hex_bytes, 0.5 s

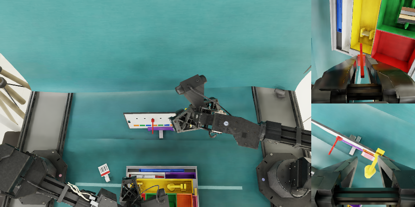R 83 755 324, -30 81 50, 88 4 47, 32. L -93 925 90, 1 91 42, 12 42 -90, 11. Camera 1031, -2 91 42, 100 2 0

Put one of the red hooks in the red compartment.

7678537F45D2779AE47727E98E88BD80D7EA903FFF
